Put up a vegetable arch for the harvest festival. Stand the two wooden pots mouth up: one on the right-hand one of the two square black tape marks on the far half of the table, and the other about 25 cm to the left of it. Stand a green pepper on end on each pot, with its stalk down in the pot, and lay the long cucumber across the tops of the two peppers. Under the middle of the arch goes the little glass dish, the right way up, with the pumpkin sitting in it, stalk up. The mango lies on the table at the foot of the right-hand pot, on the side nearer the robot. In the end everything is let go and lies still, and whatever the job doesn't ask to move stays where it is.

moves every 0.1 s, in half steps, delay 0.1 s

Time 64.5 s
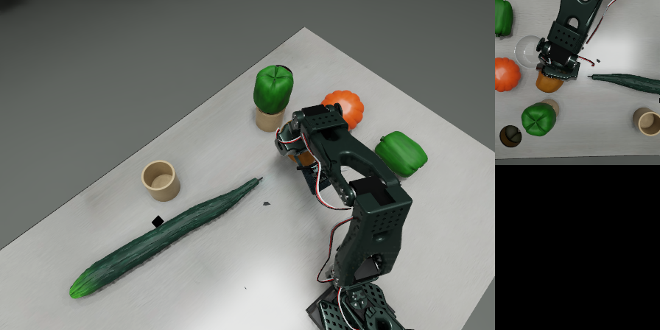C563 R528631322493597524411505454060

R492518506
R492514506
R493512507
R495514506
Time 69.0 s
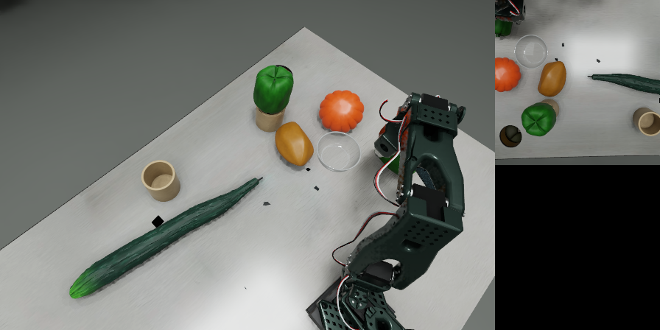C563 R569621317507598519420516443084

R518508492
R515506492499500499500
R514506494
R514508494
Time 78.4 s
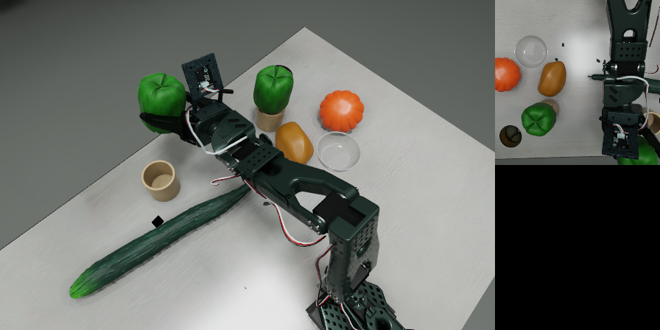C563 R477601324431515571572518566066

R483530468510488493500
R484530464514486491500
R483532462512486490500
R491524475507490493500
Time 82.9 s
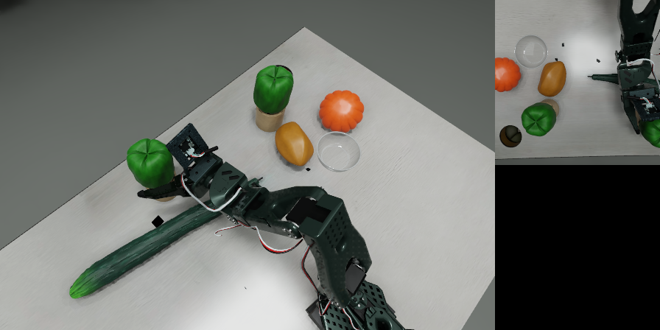C563 R475610311423509563563501578084

R556482511470518500500
R552498523467522500500
R542508528468522503500
R541512530469522504500
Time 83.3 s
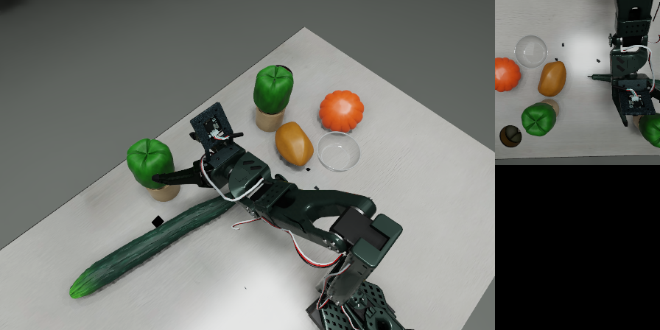C563 R485608315431524569573518566084

R538508530470524505500
R538508530469524507500
R538508527472524507500
R539506525473524508500
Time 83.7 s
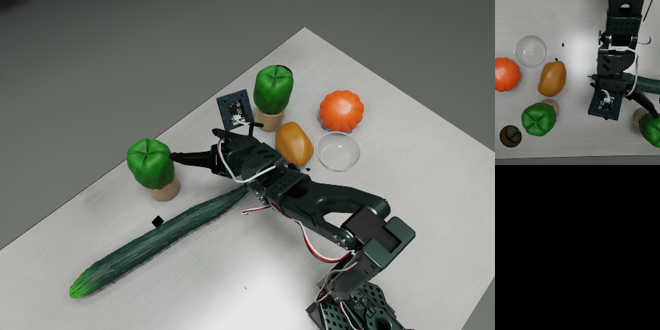C563 R493612320442538572581533548084

R539506522472526510500
R540502521472526510500
R542502520473526508500
R543500518475528509495
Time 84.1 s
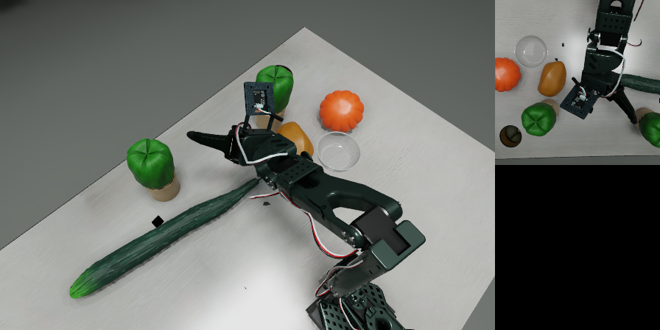C563 R501613324454550573586546523084

R543500515475528509495
R543498512476528508493
R543500510476528511493
R543498507476530511493
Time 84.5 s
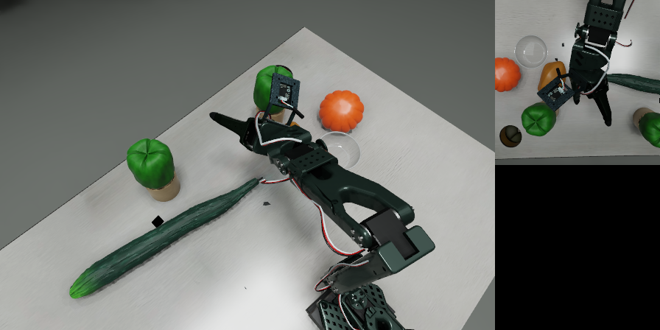C563 R509614326465561571585553497076

R544498505478530509493
R544496505479530511493
R544500502478532509493
R544498500479532511493
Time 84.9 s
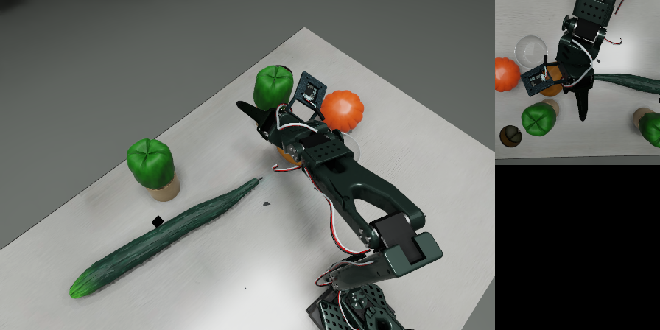C563 R518614327475571566577555469066

R542498498479532511493
R542502495481532509493
R541504494481532509493
R541506491481532509493
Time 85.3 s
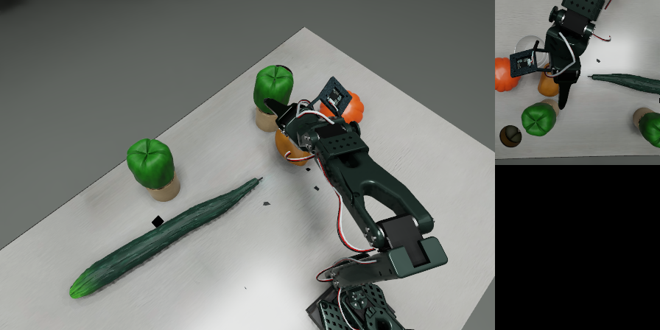C563 R526615326484580559564554445057

R541506491481534509493
R541510488481534509493
R539514487479534508493
R538520483476534508493
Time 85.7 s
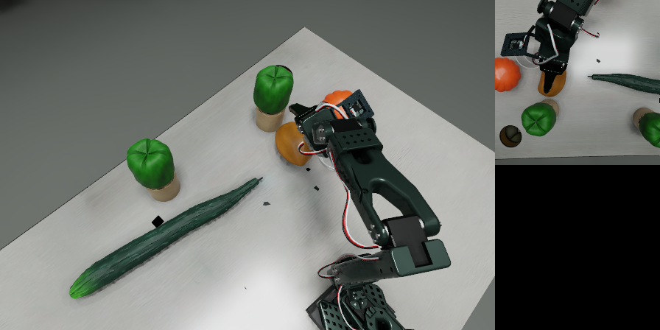C563 R533617323491586550545548425048

R538522483479534508493
R537524480479534508493
R536524476476536508493
R534524475478536507493
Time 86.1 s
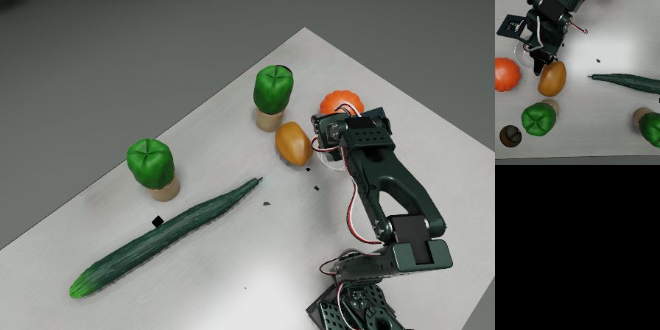C563 R540620320497591540522540411038

R533524476479534508493
R519516482486520503493
R516514482487518505493
R519518479485524505493
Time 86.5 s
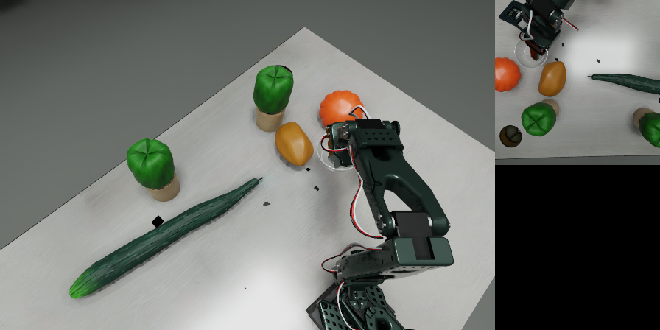C563 R545623318500595533504533406029

R520518481486522503495
R514512485490514502500
R512512487492512503500
R511514488492514503500
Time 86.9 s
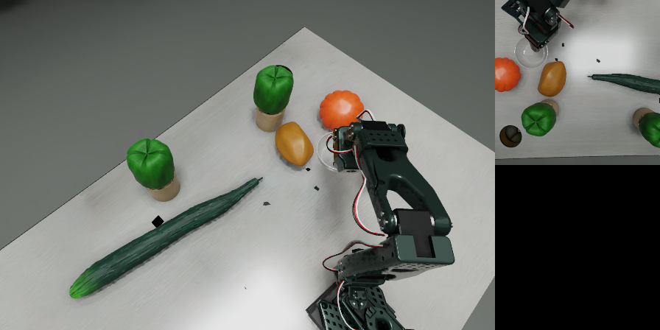C563 R547625316501596528494528404024

R512516487490514502500
R512514487492514503500
R511514488492516503500
R508512491493510502500
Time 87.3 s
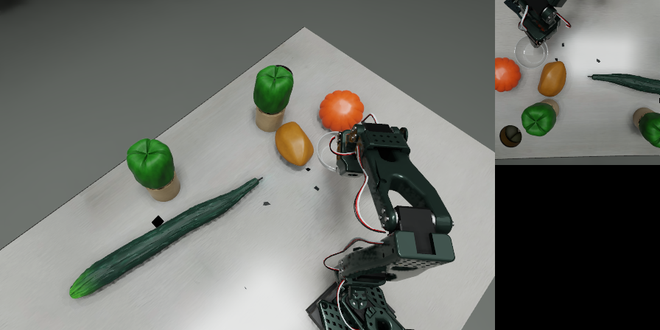C563 R549627314501597523484523404024

R504506493496504502500
R503504494
R504504496
R504502496
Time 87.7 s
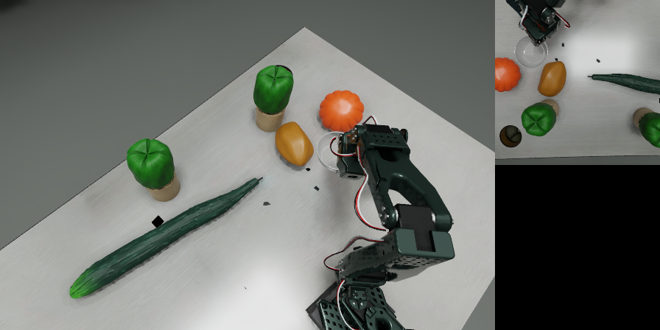C563 R549628313501598522484522404024

R503502497
hold
hold
R503522508
R504542520503500500500
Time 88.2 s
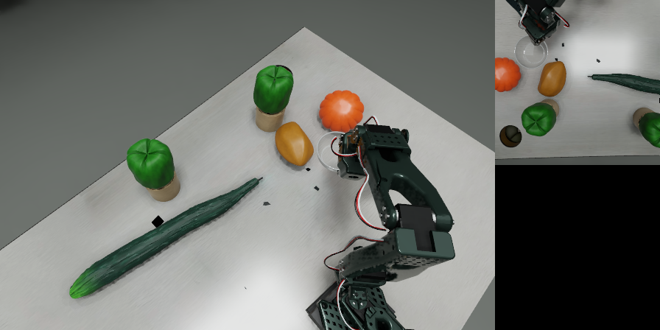C563 R550629314501598521483521404024

R502540518
R500530511
R502514507500500500495
R500500506503500500495
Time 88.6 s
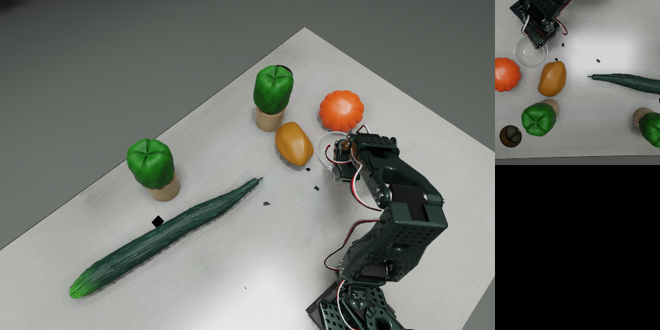C563 R550637315501598520482520404023

R500496506503500500493
R502498504503500500493
R502498504503500500493
R500498506503500500494
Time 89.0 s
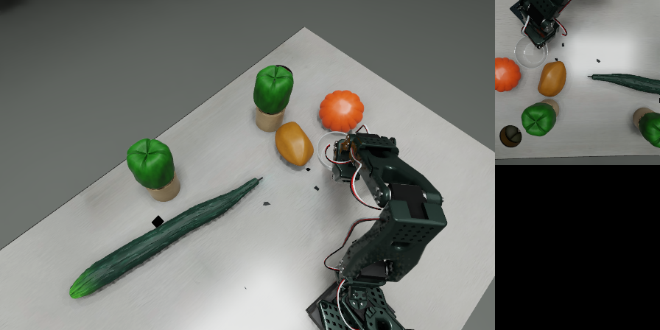C563 R550637315502598521482521404014

R500498503500500500495
R500498503500500500495
R499500501500500500495
R500502500500500500495
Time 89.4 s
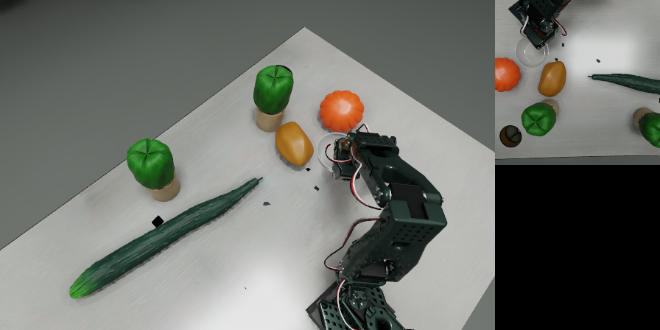C563 R550636316502597522482522404004

hold
hold
hold
R500482500500500500507
R500462503
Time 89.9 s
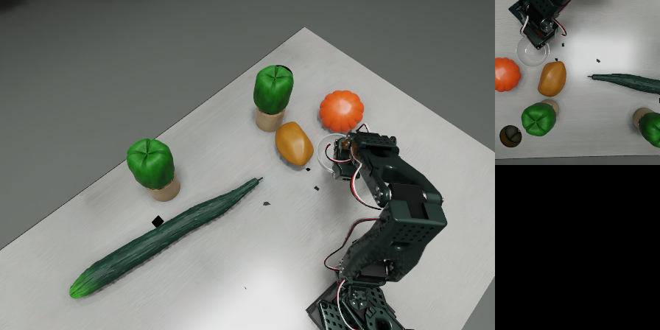C563 R550636316502598521482521404004

R499446501
R500432506508500500500
R500456506508500500500
R500482506506500500500
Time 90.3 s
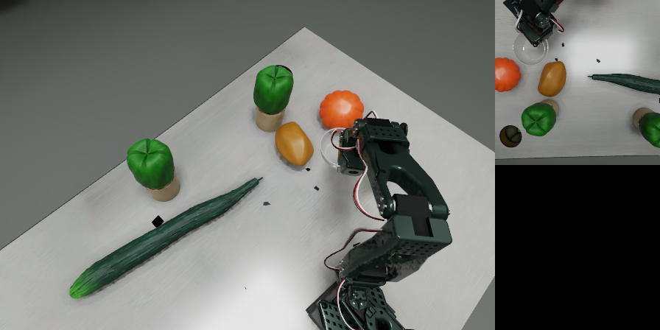C563 R550627315501598520482520404004

R500494503
R500492506
R500492506
R499494504
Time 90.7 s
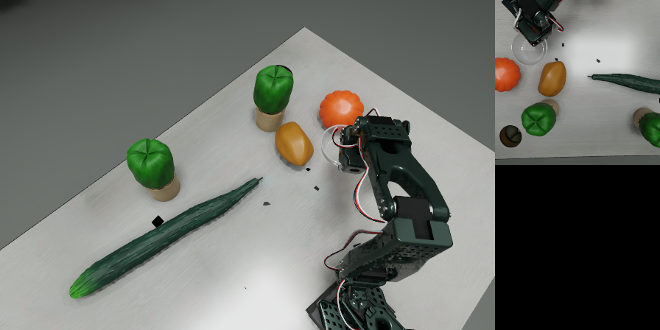C563 R550627316502598521482520404004

hold
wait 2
R492466512508496500500
R485436522513492498500
R477412528520488499500
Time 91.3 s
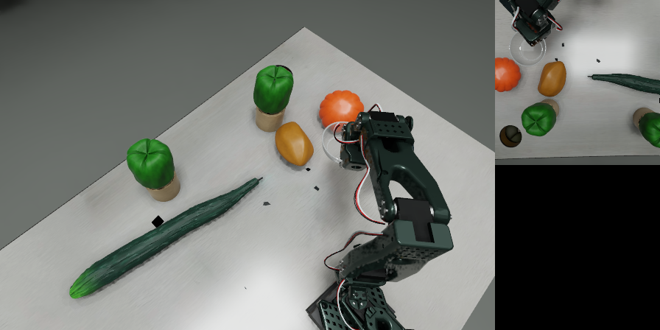C563 R550620318501597524483524404004

R471404522520488499500
R457412517521480501500
R444424516521474501500
R434452515514472502500
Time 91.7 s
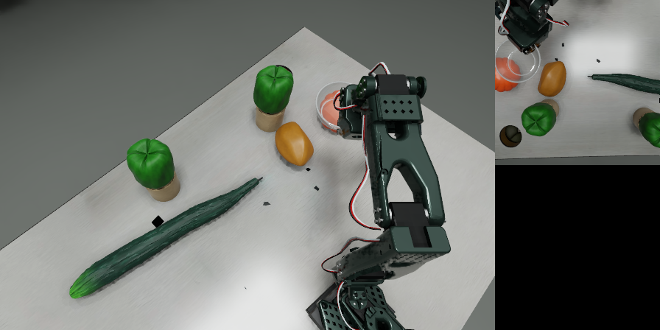C563 R541602321497593537496537407004

R431474515511472502500
R447490511507478501500
R445496509507478501500
R434498510509474502500
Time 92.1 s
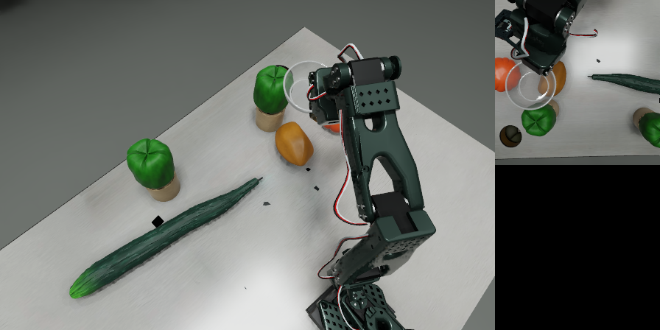C563 R530598324490590542511543410004

R437502507507476501500
R439504504506478503500
R432508500506476503500
R433508498506476503500
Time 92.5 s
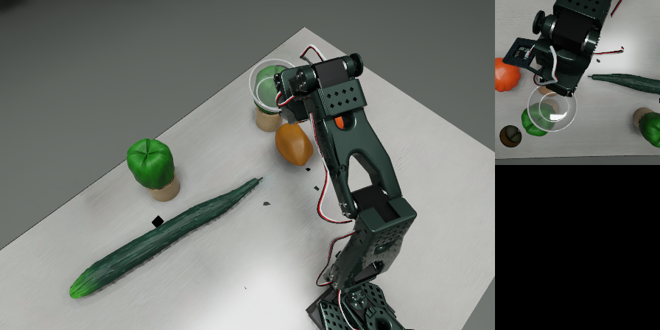C563 R516599324481588543526546415004

R440522497499478499500
R443536494494480497500
R443540491493480496500
R457552493490484493500
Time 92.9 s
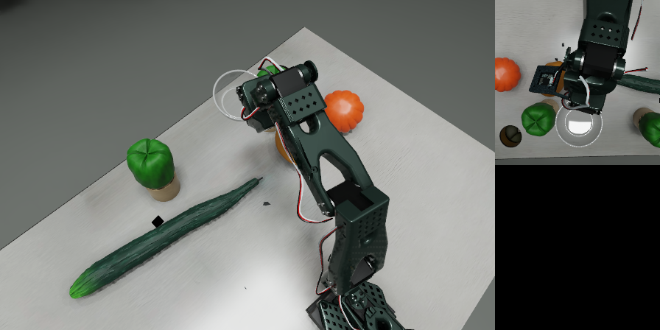C563 R504606323477590536539543418004

R470564494487488491500
R477566492485492489500
R485570489484494488500
R491570489484494488500
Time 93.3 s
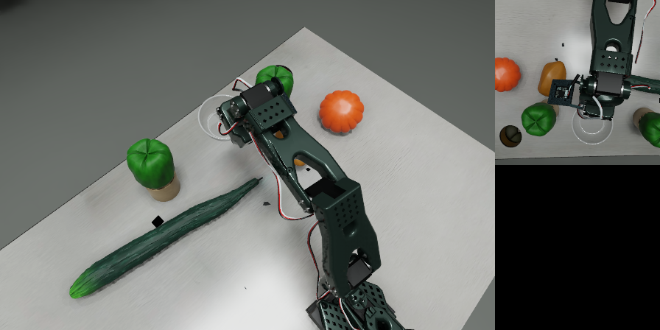C563 R500618321481595526546532417004

R495564490485496489500
R495544493490496493500
R497536494494496495500
R496534496497498497500
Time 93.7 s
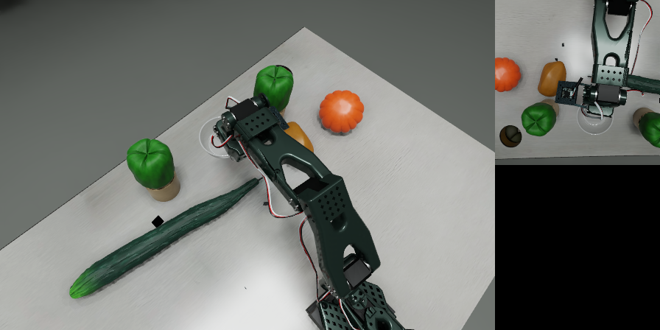C563 R500628320486597518549523416004

R496534496496498496500
R497532494496498496500
R498522496
R497516497499498499500
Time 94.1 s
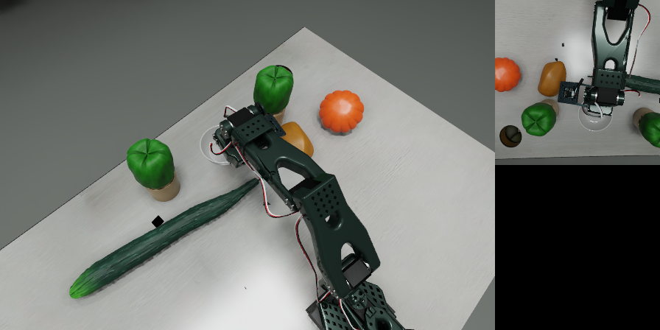C563 R499633320487598517549521415004

R498516496
R497516497
R497518497
R498518496
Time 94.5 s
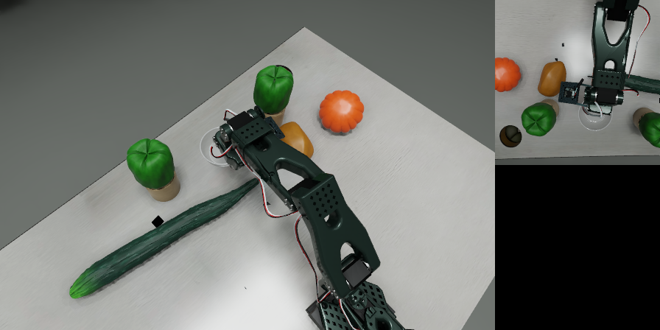C563 R499636320488598516549520415004

R498512496
R500508494
R500508494
R500508494
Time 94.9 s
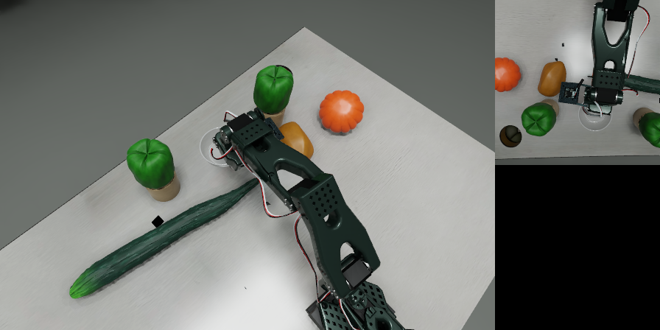C563 R499636320487598517549521416004

R500508494
R500508494
R500508497
R500504497
hold
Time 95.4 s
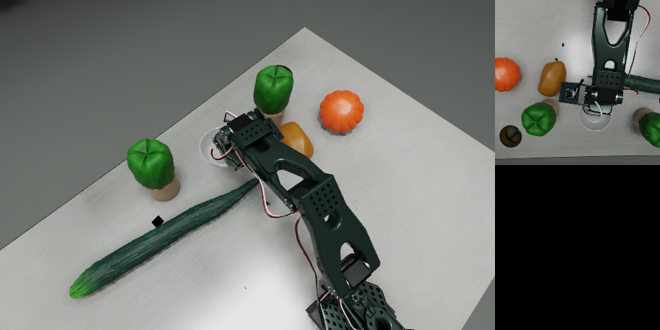C563 R499636320487598517549521416004

hold
R499502499499500499519
R500502500499500499519
R500500500500500500513
hold
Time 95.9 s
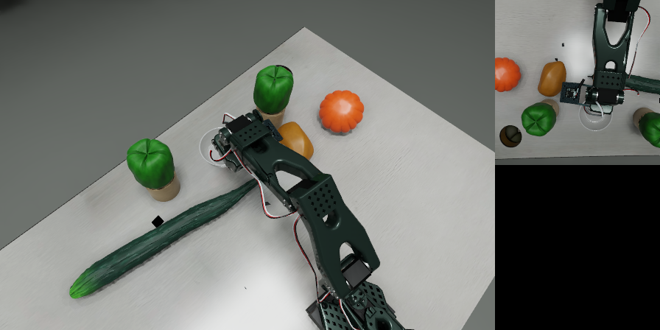C563 R499637320487598516550520416022

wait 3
R503496500
R501490499503500503500
R511464497503504503500
R520438496503508503500
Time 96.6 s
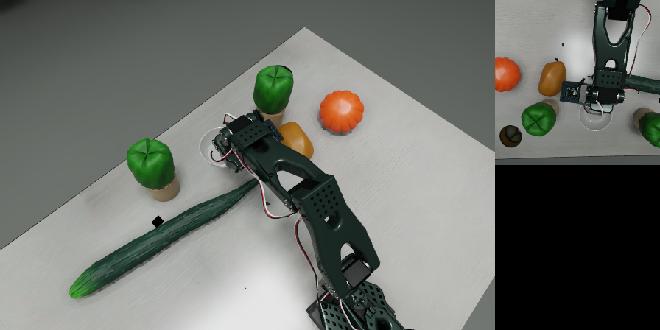C563 R499634319487598517550521416022

R520418511509520511500
R524414525513532515500
R528420529513534518500
R528428529513534518500
